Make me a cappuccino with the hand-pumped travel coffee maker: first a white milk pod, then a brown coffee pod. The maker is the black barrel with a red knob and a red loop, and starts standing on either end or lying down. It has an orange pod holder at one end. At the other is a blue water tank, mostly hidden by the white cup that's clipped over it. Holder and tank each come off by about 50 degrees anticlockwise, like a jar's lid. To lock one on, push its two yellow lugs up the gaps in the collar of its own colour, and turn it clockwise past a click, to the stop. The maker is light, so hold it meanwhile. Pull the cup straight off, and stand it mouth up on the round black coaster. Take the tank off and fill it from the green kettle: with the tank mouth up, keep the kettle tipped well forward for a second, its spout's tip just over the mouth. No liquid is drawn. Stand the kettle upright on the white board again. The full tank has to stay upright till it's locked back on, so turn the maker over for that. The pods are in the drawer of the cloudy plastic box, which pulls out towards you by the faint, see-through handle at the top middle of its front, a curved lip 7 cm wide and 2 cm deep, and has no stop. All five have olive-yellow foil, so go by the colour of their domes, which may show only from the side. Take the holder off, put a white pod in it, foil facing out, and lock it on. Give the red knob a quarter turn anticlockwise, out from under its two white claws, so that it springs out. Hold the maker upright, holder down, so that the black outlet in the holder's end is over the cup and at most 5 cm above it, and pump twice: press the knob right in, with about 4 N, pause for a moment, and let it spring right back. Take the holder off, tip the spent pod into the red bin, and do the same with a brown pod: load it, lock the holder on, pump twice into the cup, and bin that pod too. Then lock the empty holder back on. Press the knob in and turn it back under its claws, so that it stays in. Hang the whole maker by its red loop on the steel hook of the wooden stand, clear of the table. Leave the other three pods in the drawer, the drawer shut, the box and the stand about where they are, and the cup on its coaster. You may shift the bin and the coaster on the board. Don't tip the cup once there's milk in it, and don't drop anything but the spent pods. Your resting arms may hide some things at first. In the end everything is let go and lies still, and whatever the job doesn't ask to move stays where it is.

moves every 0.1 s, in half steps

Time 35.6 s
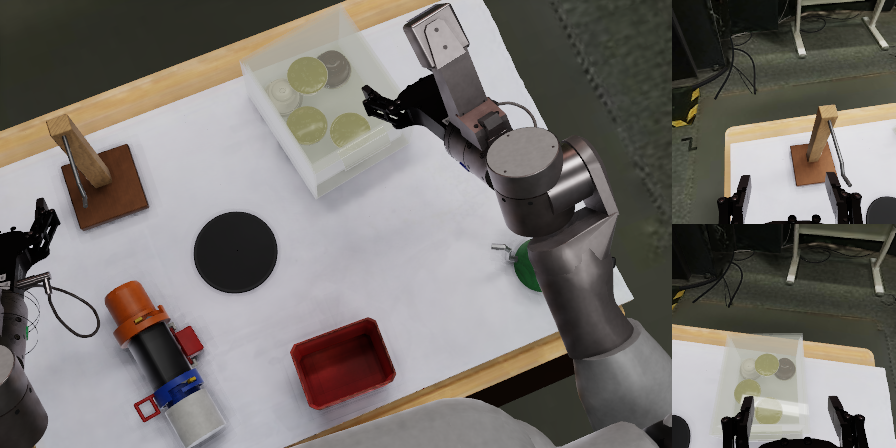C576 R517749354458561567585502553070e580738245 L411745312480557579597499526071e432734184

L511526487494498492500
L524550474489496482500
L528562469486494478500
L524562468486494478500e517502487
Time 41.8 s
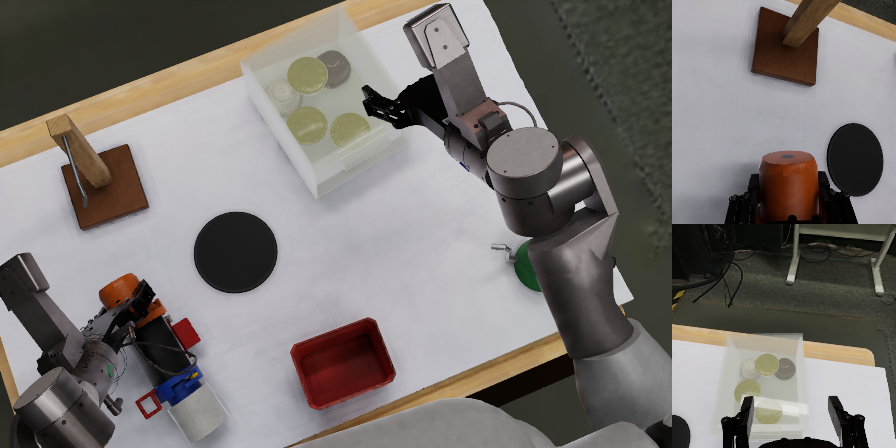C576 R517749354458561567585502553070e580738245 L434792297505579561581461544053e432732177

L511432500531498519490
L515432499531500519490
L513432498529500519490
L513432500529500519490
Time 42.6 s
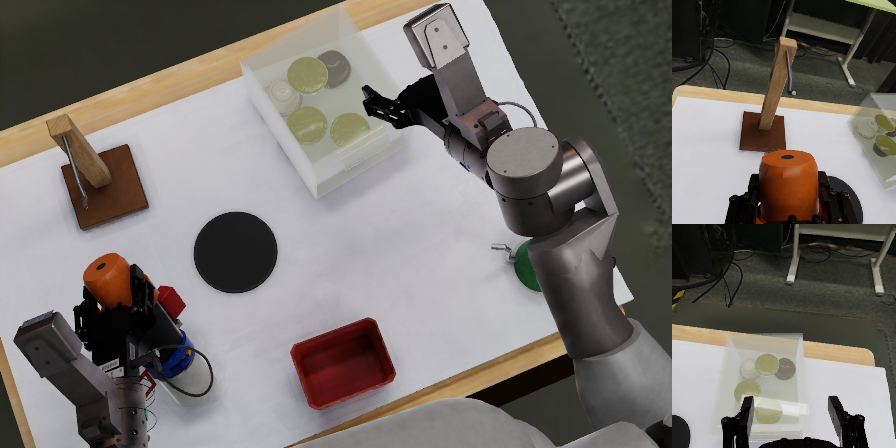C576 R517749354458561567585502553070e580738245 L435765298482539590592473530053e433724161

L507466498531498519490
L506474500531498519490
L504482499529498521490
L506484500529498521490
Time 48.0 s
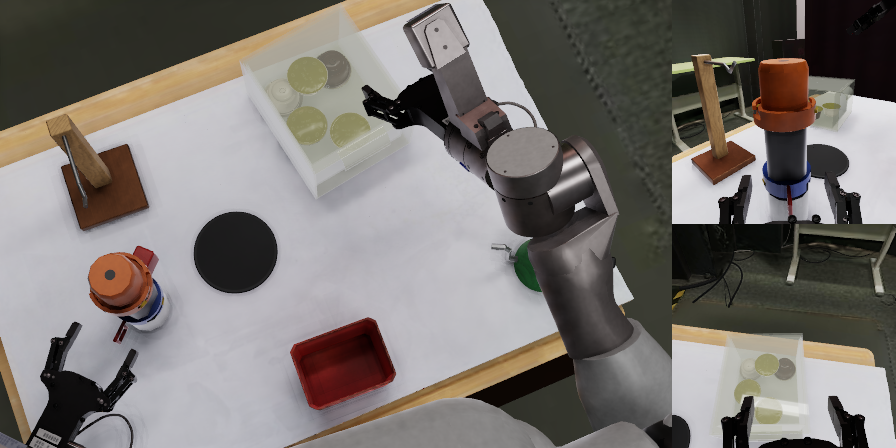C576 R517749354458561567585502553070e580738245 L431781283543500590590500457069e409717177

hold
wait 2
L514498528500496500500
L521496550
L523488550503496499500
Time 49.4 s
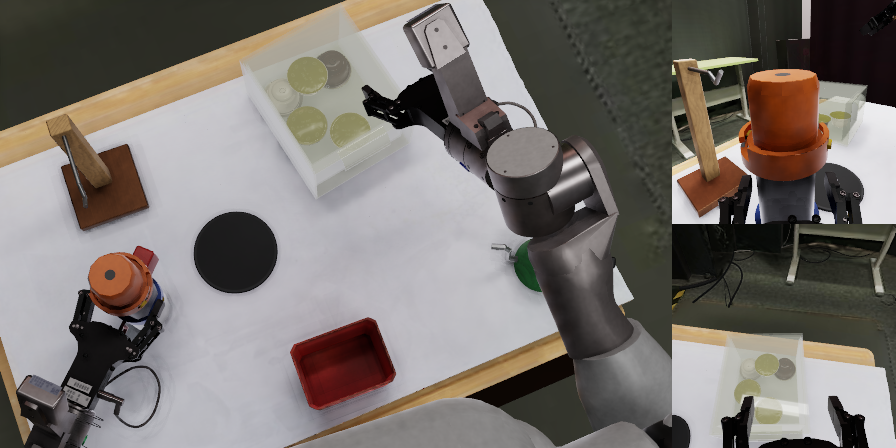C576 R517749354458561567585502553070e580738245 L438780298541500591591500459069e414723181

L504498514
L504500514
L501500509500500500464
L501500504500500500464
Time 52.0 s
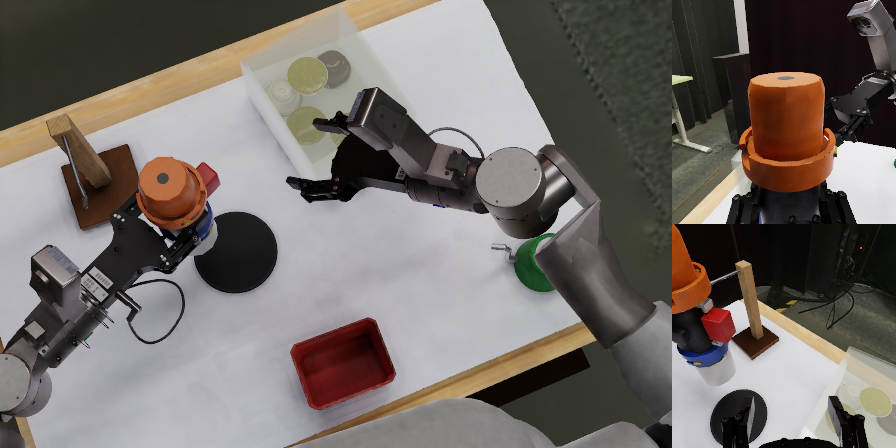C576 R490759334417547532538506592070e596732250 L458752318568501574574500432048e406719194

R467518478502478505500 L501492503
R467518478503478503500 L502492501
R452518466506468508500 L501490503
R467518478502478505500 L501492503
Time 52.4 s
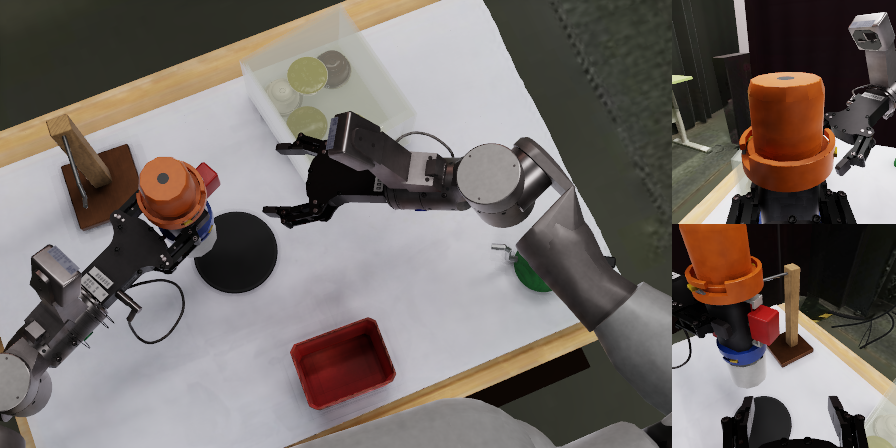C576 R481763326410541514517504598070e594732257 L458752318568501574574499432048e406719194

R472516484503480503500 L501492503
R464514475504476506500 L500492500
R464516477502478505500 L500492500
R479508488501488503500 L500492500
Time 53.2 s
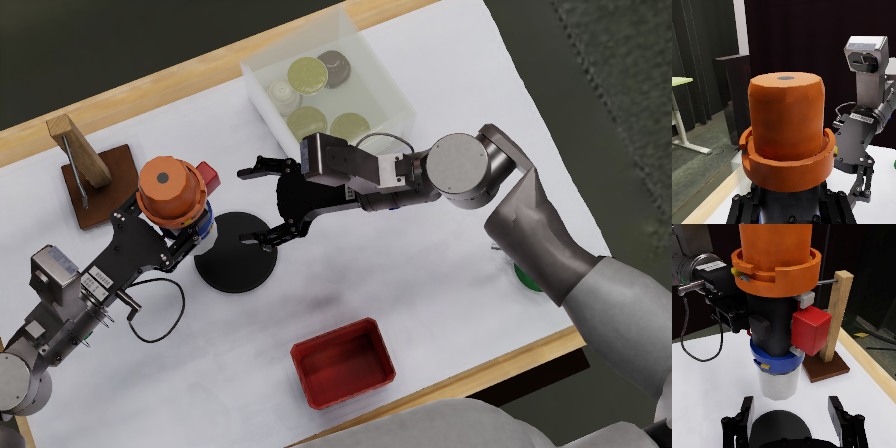C576 R472767320407536495495501600070e588733264 L459751318568500574574500432048e406719194

R486506491499492502500
R488502492501492503500
R487502494501492503500
R487504494502492501500
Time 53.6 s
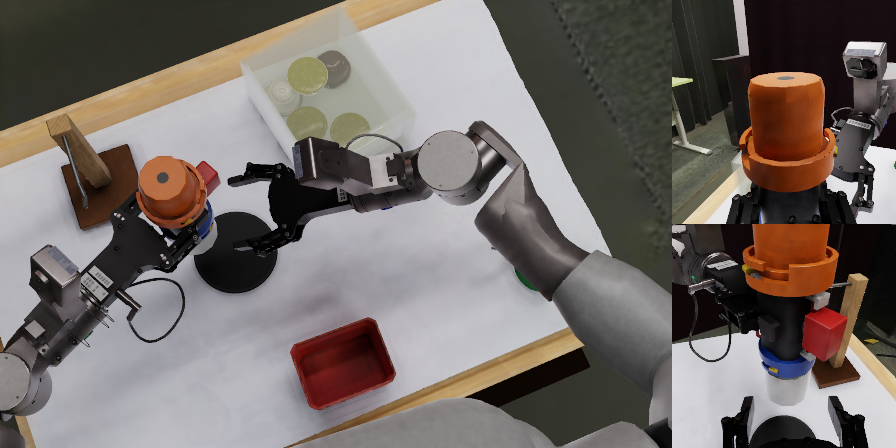C576 R469768318407535489488501599070e586733266 L459751318568500574574500432048e406719194

R491504495
R495502496
hold
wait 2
R475514498
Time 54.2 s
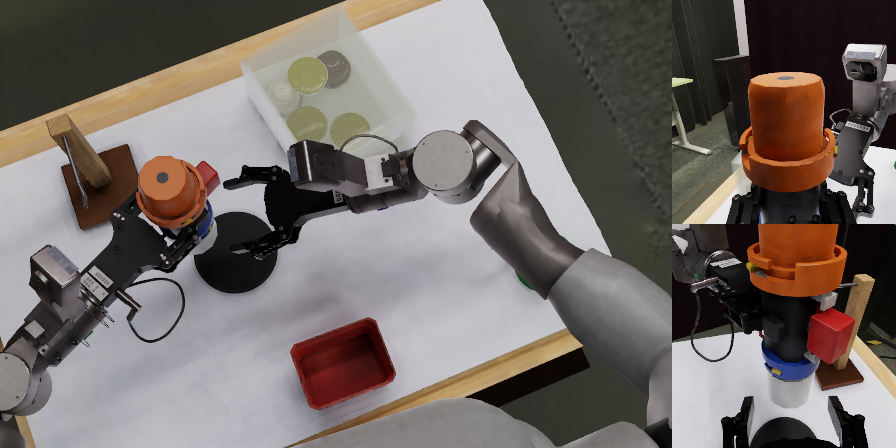C576 R468769317407535488487500599070e585733267 L459751318568500574574500432048e406719194

R450530497
R435530492
R433524491
R453512494
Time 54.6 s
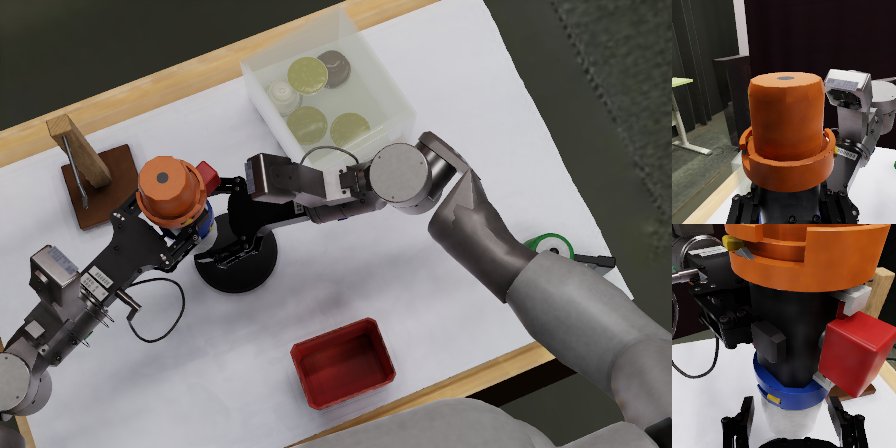C576 R457775316407535488487500599070e575735269 L459751318568500574574500432048e406719194

R475504498
R492502504501500503472
R497500501501500503472
R500500500500500500482
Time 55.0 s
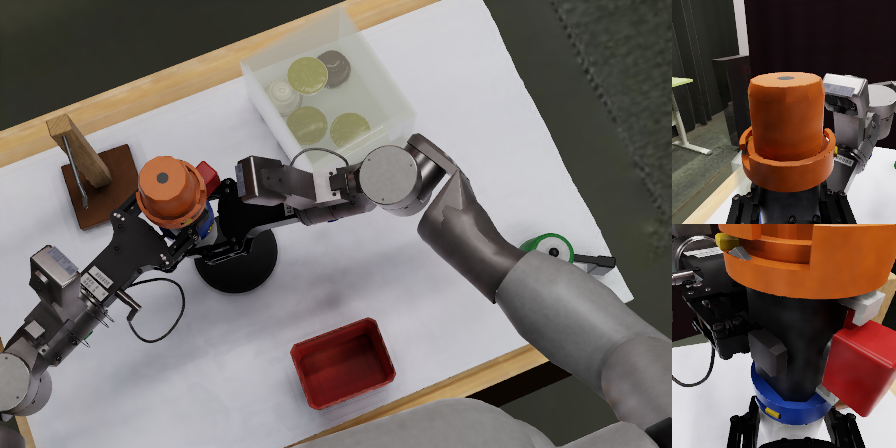C576 R454776315407534488487499599057e573735269 L459751318568500574574500432048e406719194

R500500500498500499486
R500500500498500499486
R500498500500500500486
L500490500
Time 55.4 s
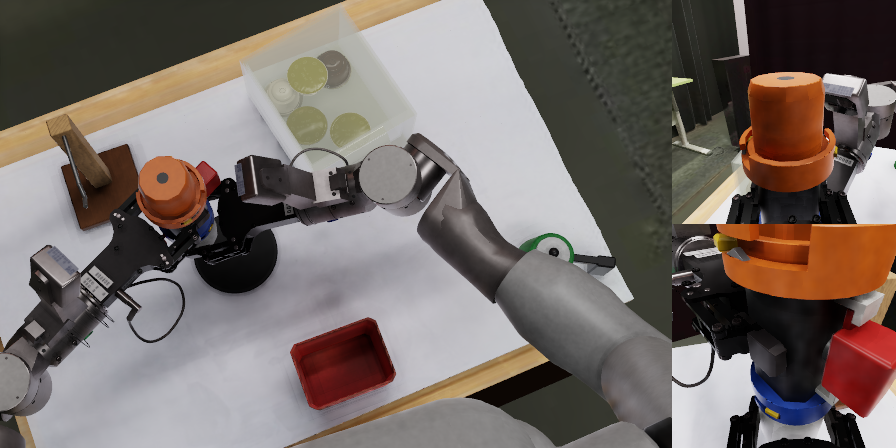C576 R454776315407534488487500599057e573735269 L459751318568500574574500432048e406719194

L500482500
L499464502
L499458502
L500462500
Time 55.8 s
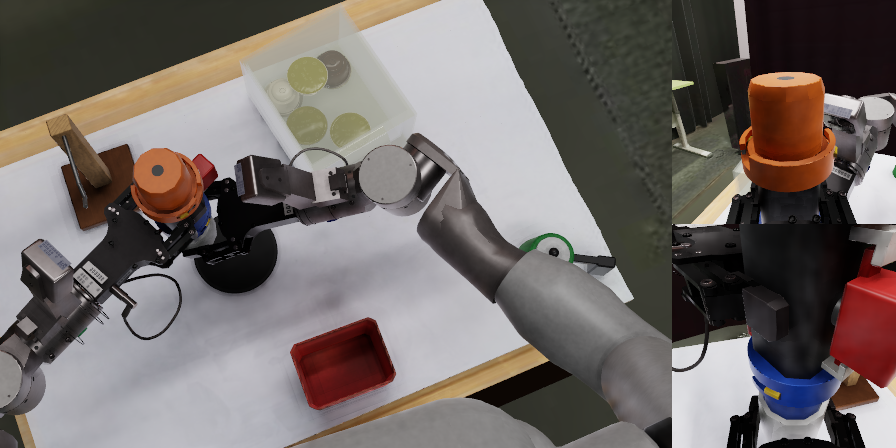C576 R454775315407534487487500599057e573735269 L458745318568500574574500432048e404717193

L502480501
L502484501
L500482500
L499480502
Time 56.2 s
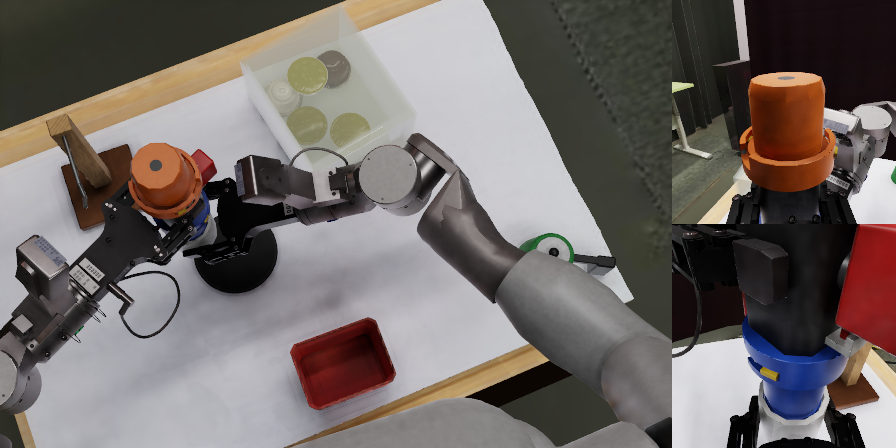C576 R454775315407534488487500599057e573735269 L459740318568500574574500432048e403715192

L499484502
L499486502
L499486502
L497486501
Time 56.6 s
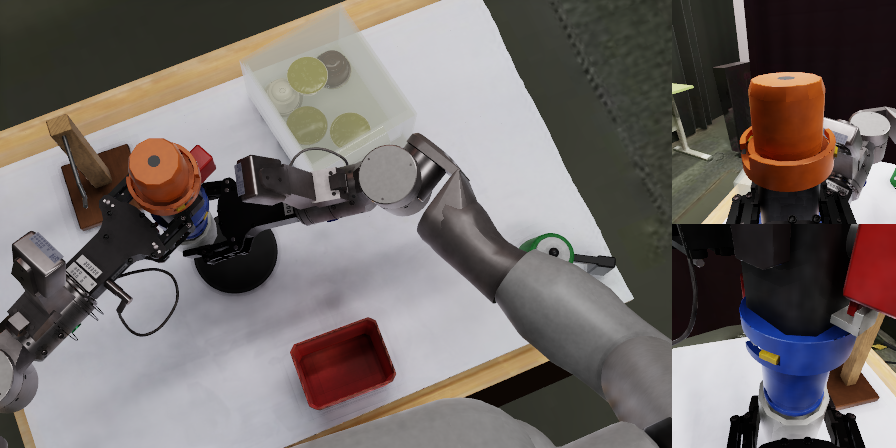C576 R454775315407534488487500599057e573735269 L459738318568500574574500432048e402714192

L497488501
L499494502
hold
hold
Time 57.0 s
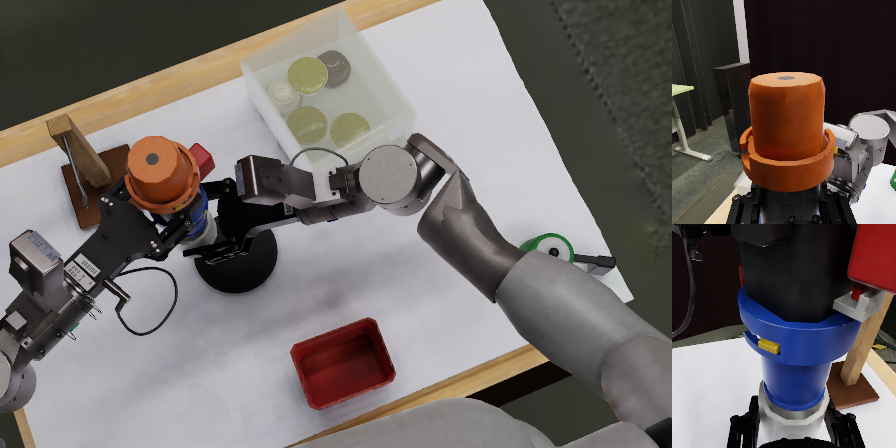C576 R454775315407534488487500599057e573735269 L459736318568499574574500432048e402714191

hold
R512528496500504500490
R526554492500508500490
R534570488499510497490
R534568493499508497490
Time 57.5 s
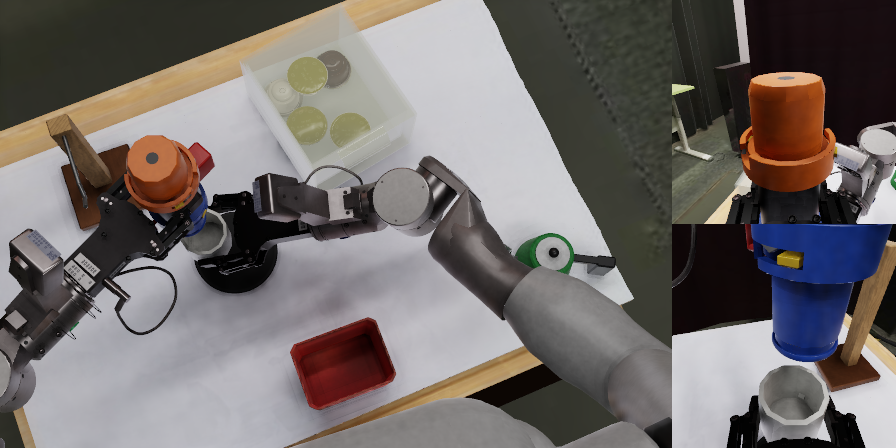C576 R458785314406534492492499600057e574736266 L459736318568500574574500432048e402714191

R532562494498506499490
R528554499
R518540498
R508532501500502500490
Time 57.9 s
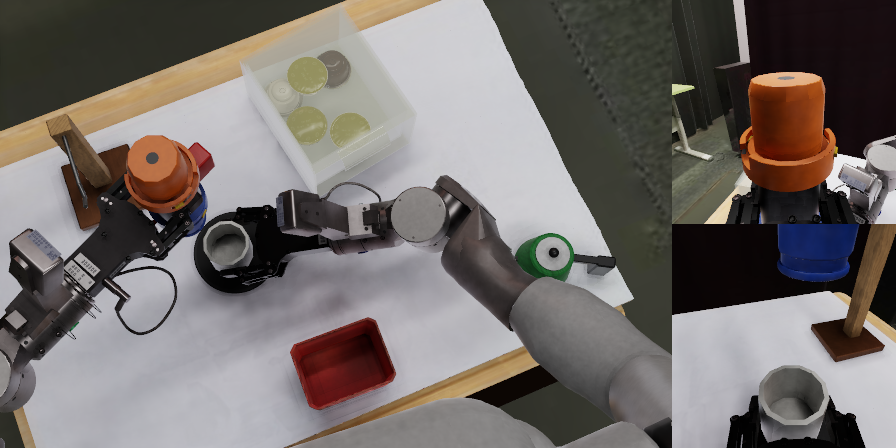C576 R463795314406534494494500600057e574736264 L459736318568500574574500432048e402714191

R504526501
R502522501
R499518502
R497514501
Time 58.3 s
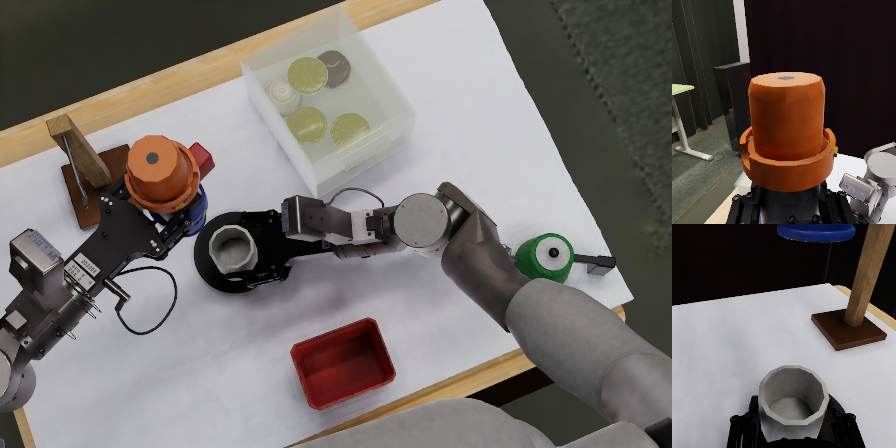C576 R464800314406534495495500600057e573736265 L459736318568500574574500432048e402714191

R497512501
R499512502
R499508502
R497506501
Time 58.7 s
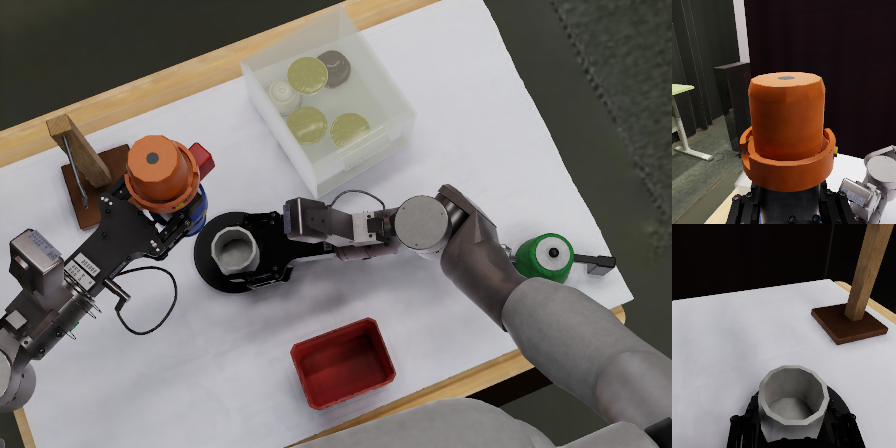C576 R465802314406534495495500600057e571736266 L459736318568500574574500432048e402714191

R496506501
R496504501500502500514
R498504499498502499513
R499502497500500500510
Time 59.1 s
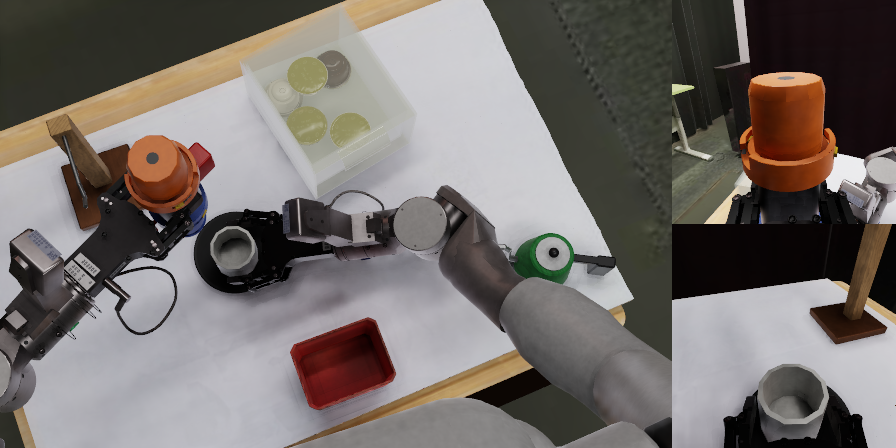C576 R464803314406534496495500600067e571736266 L459736318568500574574500432048e402714191

hold
hold
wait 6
R527486501 L500524500
R554474504 L500546500
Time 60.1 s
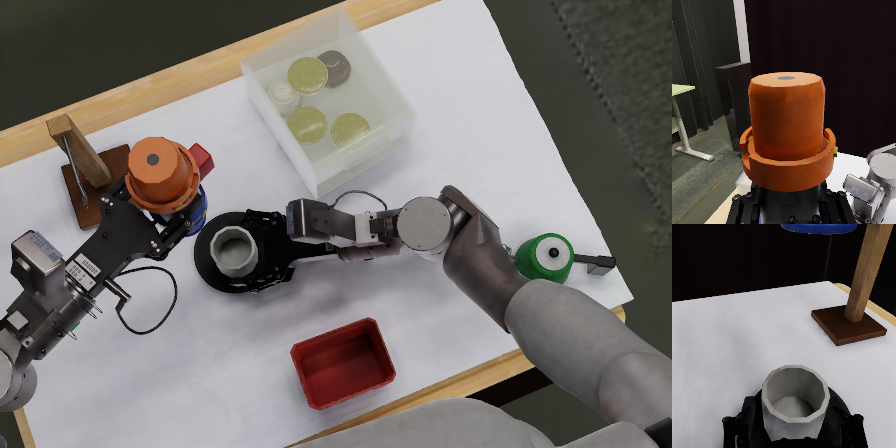C576 R467801314406534495495500600068e573736265 L458739318567500574574501433048e402715192

R559478506 L501548498
R533460503500498500500 L501548498
R511438504 L501554498
R504438506501498503500 L503550499
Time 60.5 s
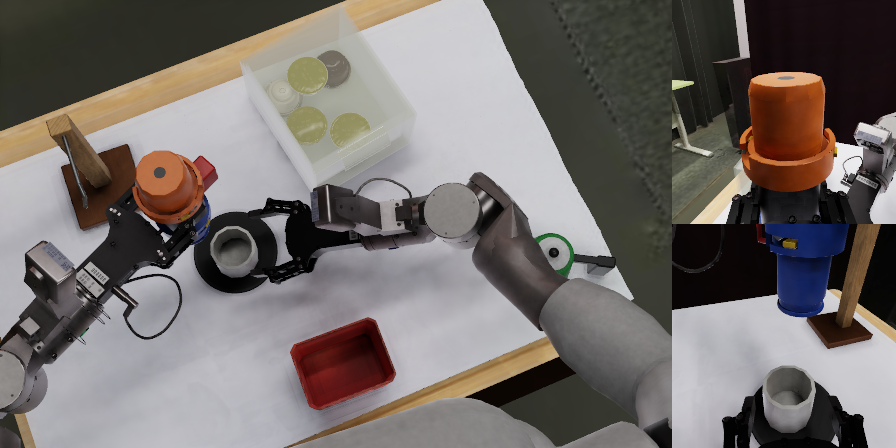C576 R473792315406533494494500600068e582735263 L458749319568500574574500432048e405718194

R501440504501496504500 L503526499
R496438505499496502500 L501506498
R493438508499496502500
R497460503
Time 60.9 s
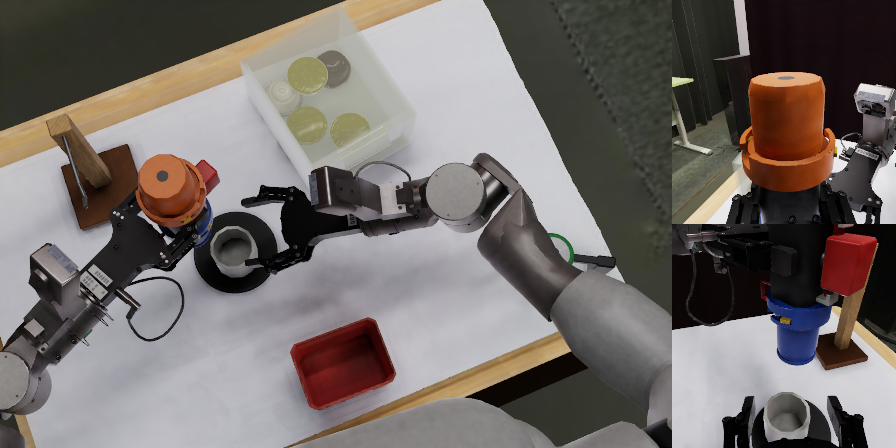C576 R472781315406532492491501600068e585734263 L458751319567500574574500433048e406719194

R495470507501498503500
R491468507501496503500
R488468509
R490472509501496503500
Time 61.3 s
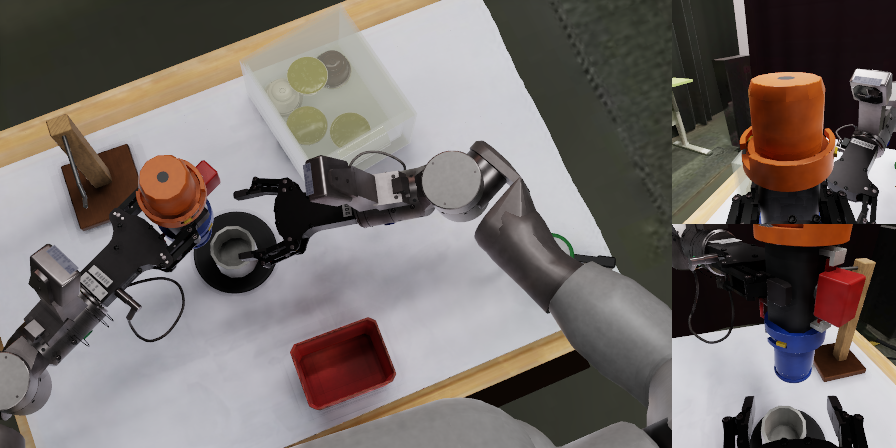C576 R470775316405531489489500599068e585734265 L458751318568500574574500432048e406719194

R494478506
R495482507
R496484505
R496484505499498502500
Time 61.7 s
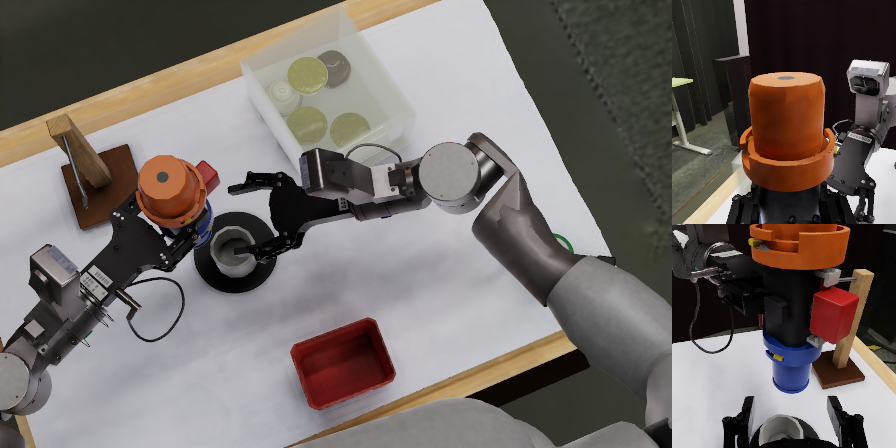C576 R469773317405530489488500599068e584734266 L458751318568500574574500432048e406719194

R496484505
R495486507
R497490503
R499492502
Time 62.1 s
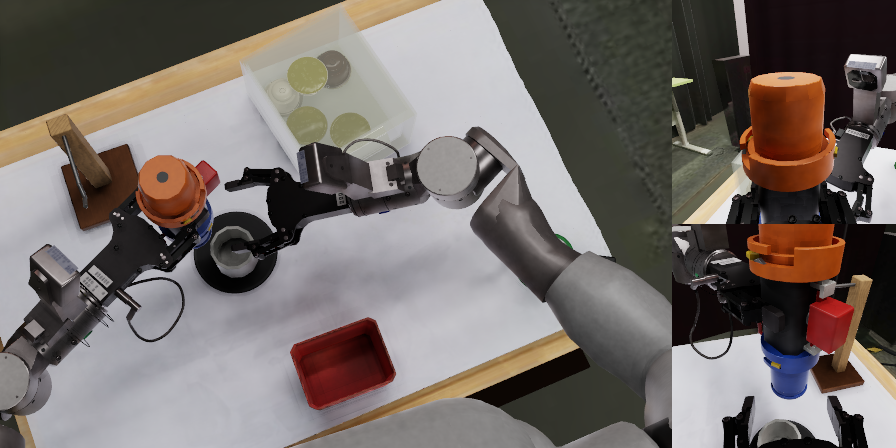C576 R468771317405530488487500599068e584734267 L458751318568500574574500432048e406719194

R499496502
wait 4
R473506497
R447516494499500502500
R434520490
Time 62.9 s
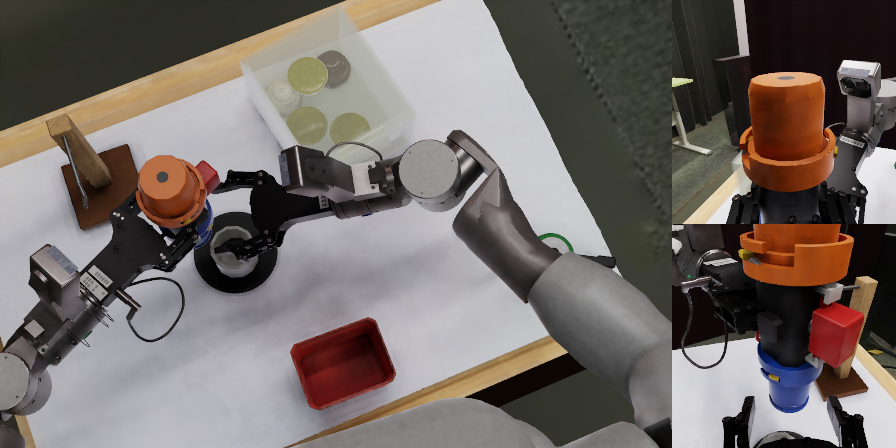C576 R462772317405529488487500599068e579734267 L458751318568500574574500432048e406719194

R441516492
R460510494
R475506498
R484504499
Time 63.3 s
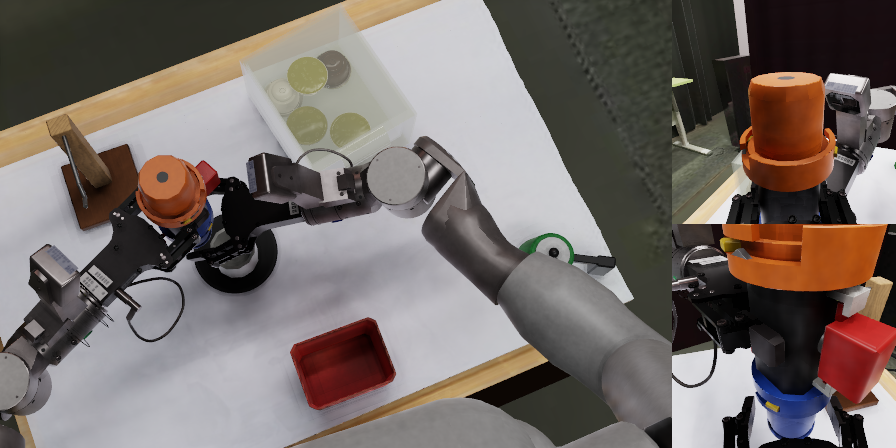C576 R454775316405529488487500599068e573735268 L458751318568500574574500432048e406719194

R490502499502500501463
R496500499502500501463
R500502500500500500475
R500502500500500500486
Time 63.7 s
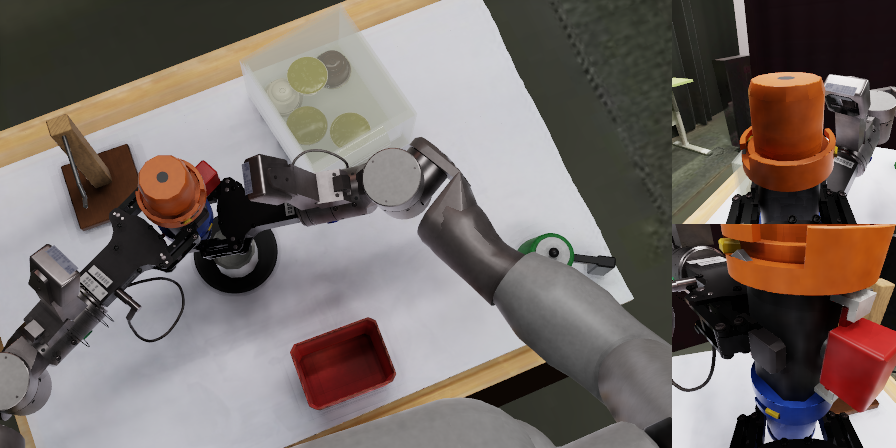C576 R453775316405528488487500599046e572736267 L458751318568500574574500432048e406719194

R500500500500500500486
R500500500500500500486
R501500503500516500490 L499500502500482500490
R501500503500532500490 L497500503500466500490
R503504492498536499490 L504502495498464499490
R503504492497538501490 L502502494498464499490
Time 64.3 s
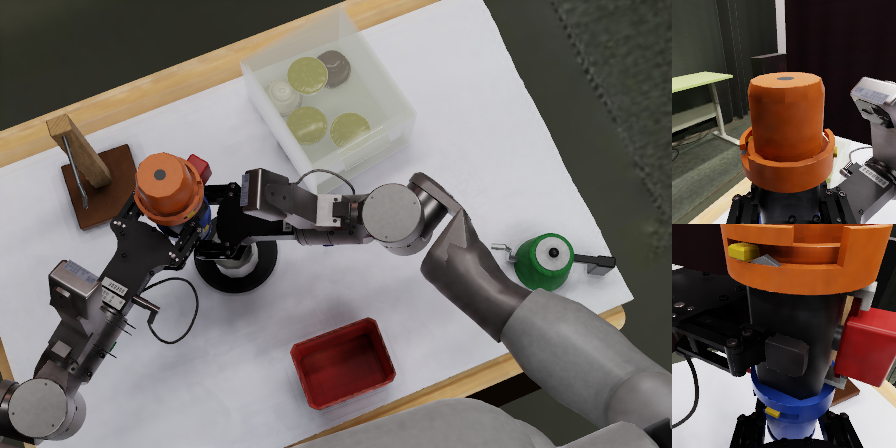C576 R453775317405529509509500600046e574738258 L457751319548500587587501452048e409720188

R504500495499538502490 L501500496501462498490
R504502495498538499490 L503500499501462498490
R504502495498522499490 L505500498499478497490
R502500494 L505498498
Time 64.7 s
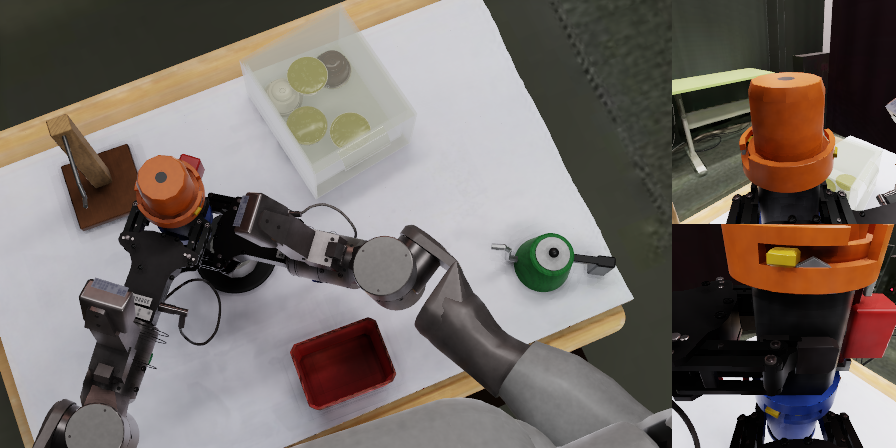C576 R453775317408529528529500596046e575739247 L457751319530500595595500470048e413723184

L503486499
L502476501
L502480501
L502484501
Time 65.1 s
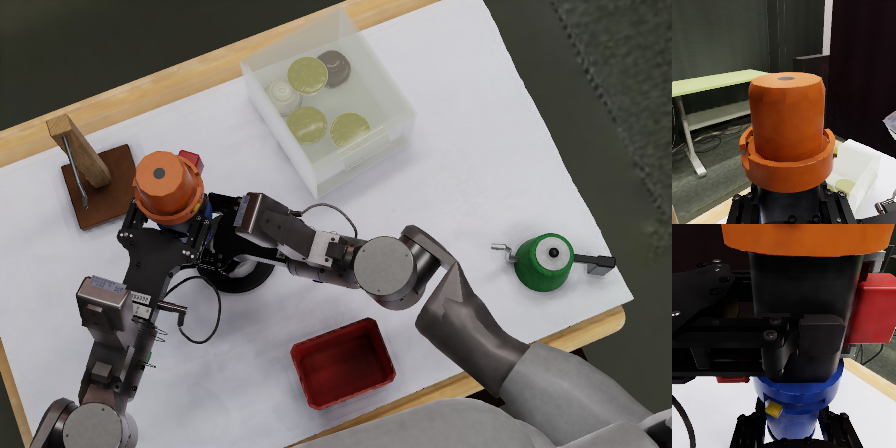C576 R453775317408529528529500596046e575739247 L457748319530500596596499470048e413723183

L502486501
L502482501
L503484499
L501484498
